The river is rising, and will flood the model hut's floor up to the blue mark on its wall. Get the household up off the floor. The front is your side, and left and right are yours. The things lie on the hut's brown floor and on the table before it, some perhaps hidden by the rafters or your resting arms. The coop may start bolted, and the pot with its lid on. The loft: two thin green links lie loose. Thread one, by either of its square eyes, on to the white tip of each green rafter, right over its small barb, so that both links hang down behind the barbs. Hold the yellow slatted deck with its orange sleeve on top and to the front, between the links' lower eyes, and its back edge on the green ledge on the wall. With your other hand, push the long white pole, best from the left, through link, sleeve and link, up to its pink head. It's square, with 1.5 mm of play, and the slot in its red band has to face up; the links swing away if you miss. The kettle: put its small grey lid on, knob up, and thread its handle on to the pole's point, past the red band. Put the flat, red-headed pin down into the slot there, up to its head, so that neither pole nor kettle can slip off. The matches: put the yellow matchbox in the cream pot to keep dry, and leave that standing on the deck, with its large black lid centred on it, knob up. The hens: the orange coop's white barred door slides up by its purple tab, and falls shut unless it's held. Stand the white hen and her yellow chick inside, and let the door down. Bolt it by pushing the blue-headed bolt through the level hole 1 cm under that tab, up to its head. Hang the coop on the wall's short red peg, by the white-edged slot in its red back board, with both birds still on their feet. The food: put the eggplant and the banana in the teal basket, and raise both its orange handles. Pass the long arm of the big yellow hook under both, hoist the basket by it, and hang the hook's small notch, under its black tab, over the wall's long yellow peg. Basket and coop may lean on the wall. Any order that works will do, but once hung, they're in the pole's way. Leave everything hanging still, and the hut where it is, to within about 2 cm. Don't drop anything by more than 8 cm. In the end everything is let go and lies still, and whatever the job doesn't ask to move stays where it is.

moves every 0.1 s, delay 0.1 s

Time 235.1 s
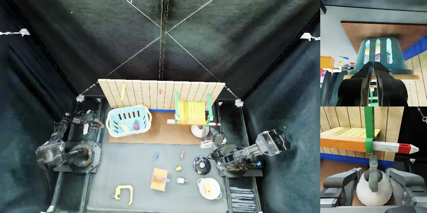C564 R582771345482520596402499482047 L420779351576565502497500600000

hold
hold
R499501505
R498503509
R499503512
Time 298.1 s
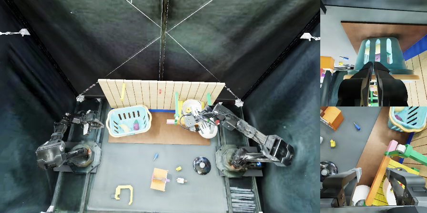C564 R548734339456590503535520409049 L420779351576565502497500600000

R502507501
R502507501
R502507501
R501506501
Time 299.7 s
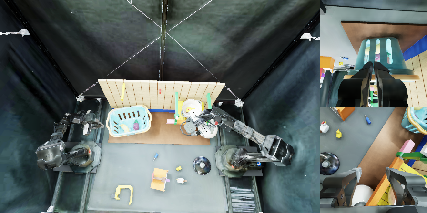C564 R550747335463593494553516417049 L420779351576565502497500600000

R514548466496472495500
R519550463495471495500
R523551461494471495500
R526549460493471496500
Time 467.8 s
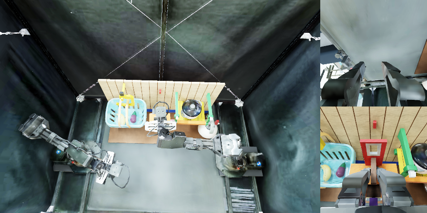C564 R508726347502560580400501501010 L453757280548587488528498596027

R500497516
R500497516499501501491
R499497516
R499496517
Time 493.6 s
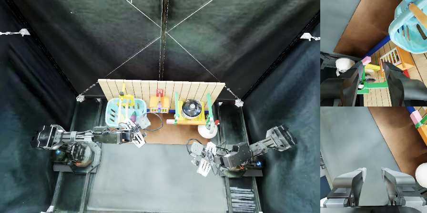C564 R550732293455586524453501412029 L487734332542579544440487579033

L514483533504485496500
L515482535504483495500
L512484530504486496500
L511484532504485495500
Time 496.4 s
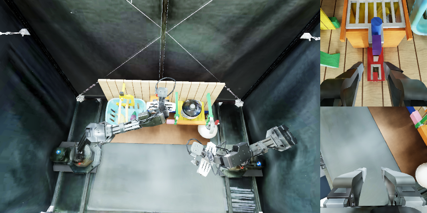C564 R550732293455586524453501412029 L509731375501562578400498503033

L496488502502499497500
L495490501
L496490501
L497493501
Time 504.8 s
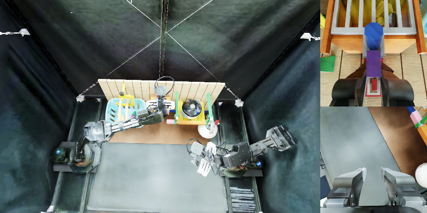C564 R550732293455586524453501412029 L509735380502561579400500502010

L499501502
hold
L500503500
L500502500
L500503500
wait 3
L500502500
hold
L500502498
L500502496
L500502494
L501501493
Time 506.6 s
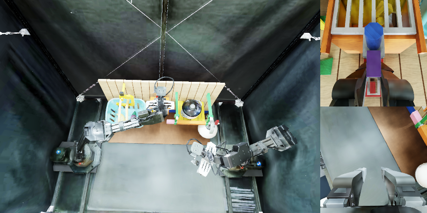C564 R550732293455586524453501412029 L508736380500561579400499501010

L501498495
L500497495
L501497495
L501497495
L501497495
L500497497
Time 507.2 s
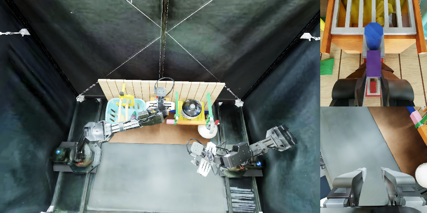C564 R550732293455586524453501412029 L509736380501561579400499501010

L499498499
hold
hold
hold
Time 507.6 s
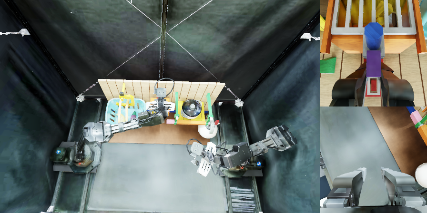C564 R550732293455586524453501412029 L509735378501561579400500502010

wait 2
L499500495
L500500490
L501495485
L501490484
L501482488
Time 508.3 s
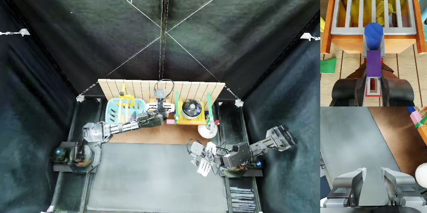C564 R550732293455586524453501412029 L508735375500561579400499501010

L501474492
L501472490
L502474487
L503486475
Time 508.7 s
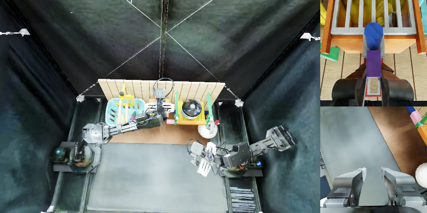C564 R550732293455586524453501412029 L507726372501561579400501501010

L505497464
L506502468
L504501467
L500500466
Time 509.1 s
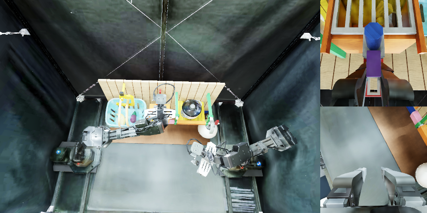C564 R550732293455586524453501412029 L508723361502561579400500502010

L500499473
L500498469
L500499465
L500499472500499500492
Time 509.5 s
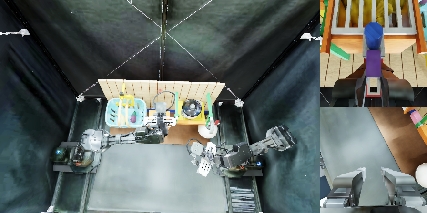C564 R550732293455586524453501412029 L508723352501561579400500502010

L496496469
L492493467500501500492
L493492473
L486489476
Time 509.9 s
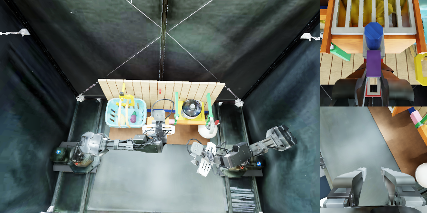C564 R550732293455586524453501412029 L506722341501561579400500501010

L479487477501502501492
L479488482
L477486482500502500492
L474486482500502501492
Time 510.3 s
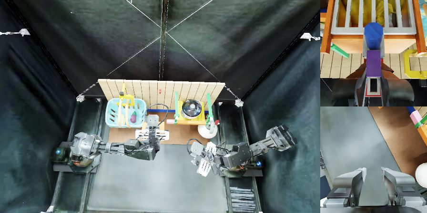C564 R550732293455586524453501412029 L498716332503561579400501503010

L477488485
L475488488501502501492
L472487491
L475488493
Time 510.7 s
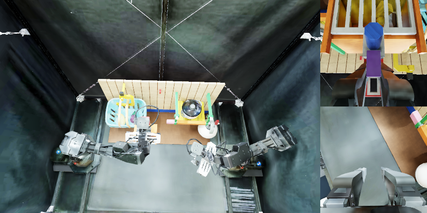C564 R550732293455586524453501412029 L489710328505562579400501506010

L474488497501502502492
L472488499501502503492
L475490500501501502492
L475490501
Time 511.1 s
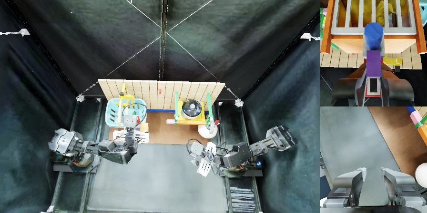C564 R550732293455586524453501412029 L477703327507562578400503506010

L473489502501501503492
L476490502501501504492
L475491505501501503492
L474492506501500504492
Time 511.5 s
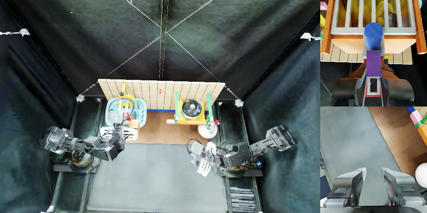C564 R550732293455586524453501412029 L466697329507562578400504506010

L478494506501500504492
L478497509500499504492
L476498512500498504492
L480499513500497504492
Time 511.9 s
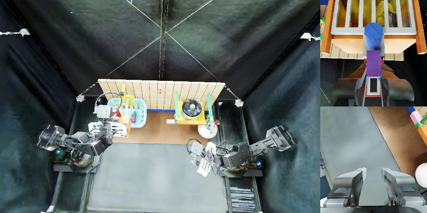C564 R550732293455586524453501412029 L455693333507563578400504506010

L480500515499496504492
L478501518499496505492
L481502516499496505492
L481503517498495505492
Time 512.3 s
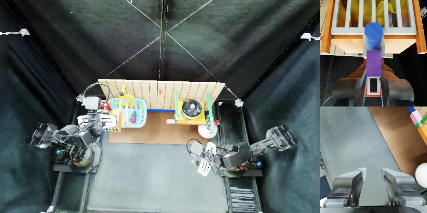C564 R550732293455586524453501412029 L444690339503564577400505500010

L480503519498495505492
L484503517498496505492
L484503518498495504492
L484503520497495504492
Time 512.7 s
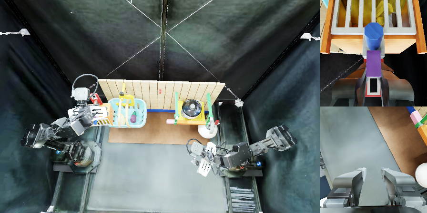C564 R550732293455586524453501412029 L433688346498566575400505494010

L490504517497495505492
L489504519496493504492
L487504522495492504492
L493503518496494503492
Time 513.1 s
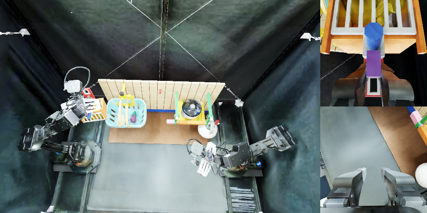C564 R550732293455586524453501412029 L424688353492570571401504485010

L493503519495492502492
L492504522494491502492
L486504528493487501492
L486505531492487501492
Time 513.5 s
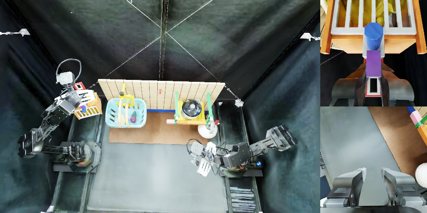C564 R550732293455586524453501412029 L416687359485573566404504473010

L489506530492488501492
L492506528492490501492
L495506524493492501492
L501506518495496502492
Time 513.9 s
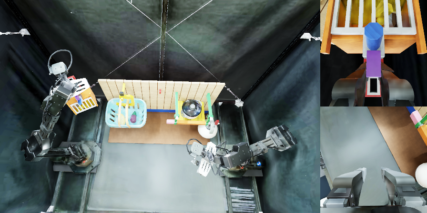C564 R550732293455586524453501412029 L408687366477578558409504458010

L503507517495497502491
L504507517495498502492
L502507517495497502492
L502507516495497502492
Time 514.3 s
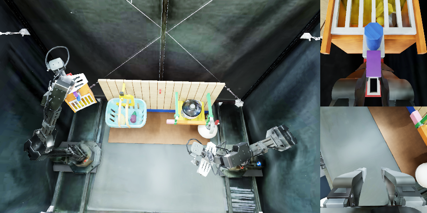C564 R550732293455586524453501412029 L405687370474580554412504452010

L503506516495498502492
L503507516495498502492
L503507516495498502492
L504507515496498501492
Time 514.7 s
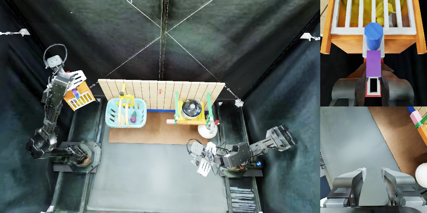C564 R550732293455586524453501412029 L403687372471581551415503448010

L505507513496499501492
L507507512497501502492
L508507510497502502492
L508507510497501502492
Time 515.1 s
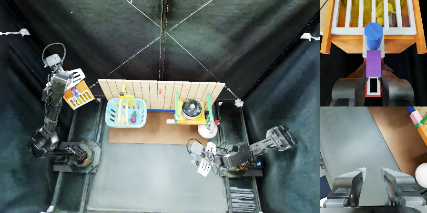C564 R550732293455586524453501412029 L402687373471582549416503446010

L508507510497501502492
L508507510497501502492
L507506508497501502492
L504503505
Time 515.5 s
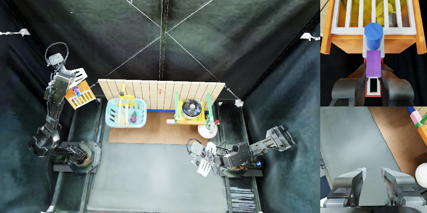C564 R550732293455586524453501412029 L403688375470582548416500446010

L501501502
hold
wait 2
L502501501500506500492
L504500503500512500492
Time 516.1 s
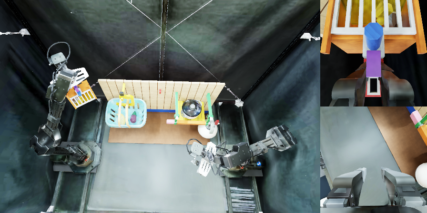C564 R550732293455586524453501412029 L404689375470583548415499448010

L505500502501515500492
L505501502500515500492
L506502502500515500492
L506502502500516500492
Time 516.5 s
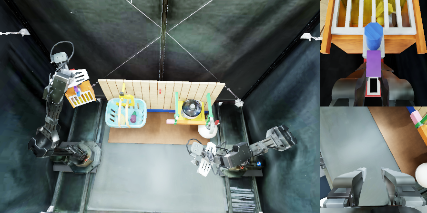C564 R550732293455586524453501412029 L406688376479583552407499464010

L504502501500510500492
L502502500500504500492
L501502500
hold
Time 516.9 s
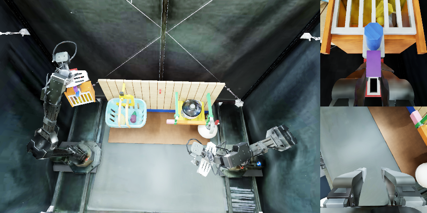C564 R550732293455586524453501412029 L407688377485583554404499473010

hold
hold
hold
hold
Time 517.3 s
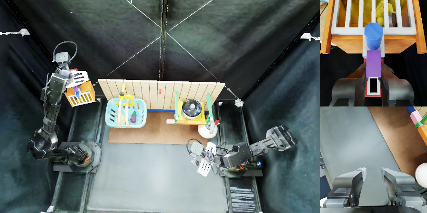C564 R550732293455586524453501412029 L407689377485583554403499474010

hold
hold
L495500500499495499492
L489500501499490499492
L485500503499486499492
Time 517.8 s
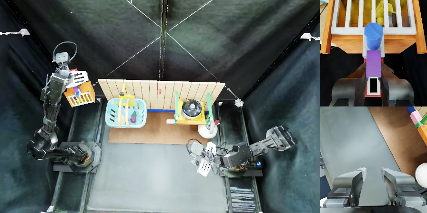C564 R550732293455586524453501412029 L407689377484583554404499473010

L485499504499485499492
L485499504499484499492
L484499503499484499492
L484499503499484498492
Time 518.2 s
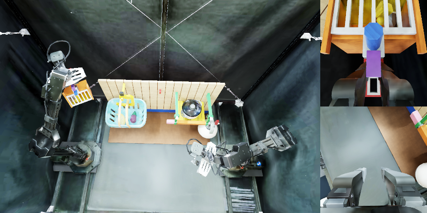C564 R550732293455586524453501412029 L401690378475584548410499456010

L484498503500484498492
L484499503500484499492
L484499503500485499492
L486499502499486499492
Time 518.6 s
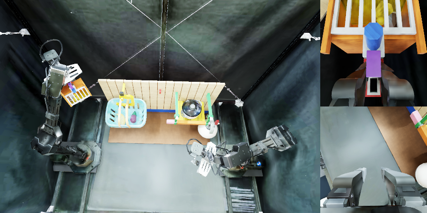C564 R550732293455586524453501412029 L395690379468585542420499440010

L487498502499487499492
L490498502500489499492
L493499501500492499492
L494498501501493499492
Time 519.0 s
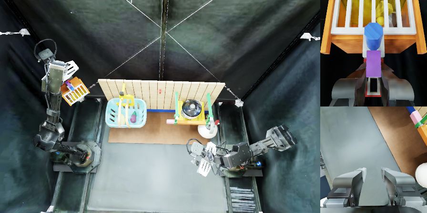C564 R550732293455586524453501412029 L391690380464586536428499430010

L493498501500492499492
L492498501500491499492
L492499501500492499492
L495499501501495499492
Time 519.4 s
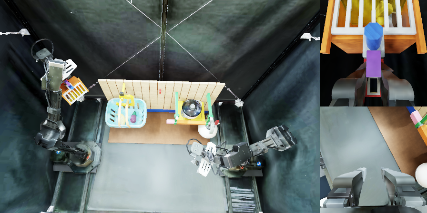C564 R550732293455586524453501412029 L389690380462586533433499426010

L498498500501496499492
L500498500
hold
hold
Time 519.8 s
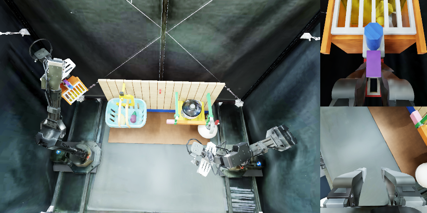C564 R550732293455586524453501412029 L387690381461587531436499423010

hold
hold
hold
hold
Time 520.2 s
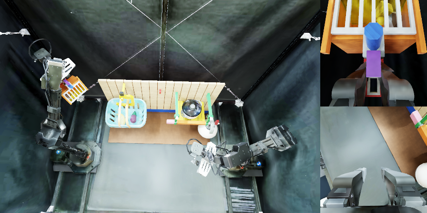C564 R550732293455586524453501412029 L387690381461586531437500422010

hold
L512500492502507502492
L524500484504514503492
L534500478506519503492
L534501476506520504492
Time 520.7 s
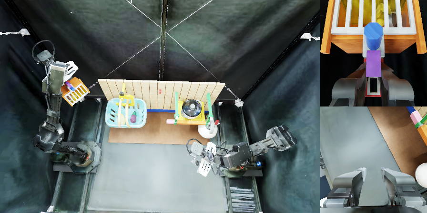C564 R550732293455586524453501412029 L392689377462585538430501428010

L534501477506519504492
L533501477506519504492
L534502478506519504492
L534502478506519505492
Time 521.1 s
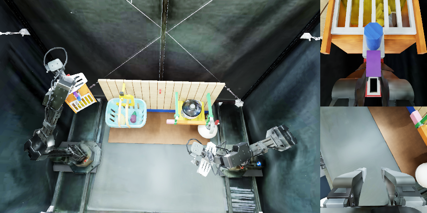C564 R550732293455586524453501412029 L405689368470580553415504447010

L534502478506519505492
L534502478506519505492
L534503478506519505492
L535503478506518506492
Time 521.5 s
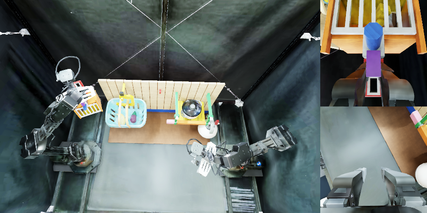C564 R550732293455586524453501412029 L417688359482574565405504469010

L535504478506516505492
L535504477505514504492
L525505484504509504492
L526506484503507504492
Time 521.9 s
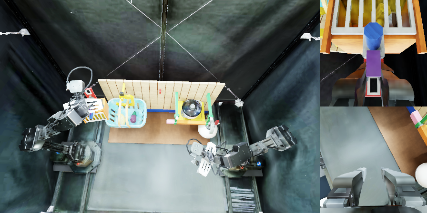C564 R550732293455586524453501412029 L429689351493569572401503488010

L530507482504507503492
L528507483503506503492
L529507482503506503492
L530507481503505503492
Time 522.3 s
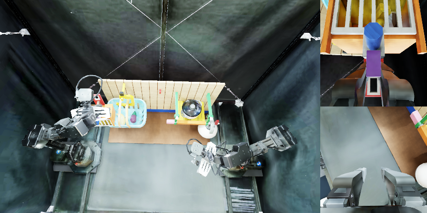C564 R550732293455586524453501412029 L438690345498566575400502496010

L528506482503505502492
L530506481503505501492
L531505480503504500492
L528504482503504500492
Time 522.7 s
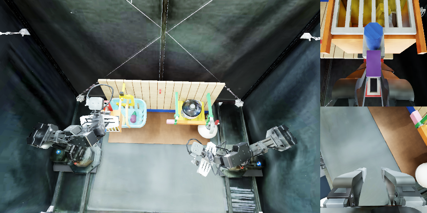C564 R550732293455586524453501412029 L448693338501564577400501501010

L530506484503504500492
L533509485502504500492
L529508487502503500492
L530510488
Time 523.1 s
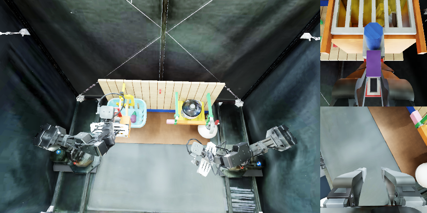C564 R550732293455586524453501412029 L459695332504562578400500505010

L533513490
L529513492501502500492
L530514494
L532515495
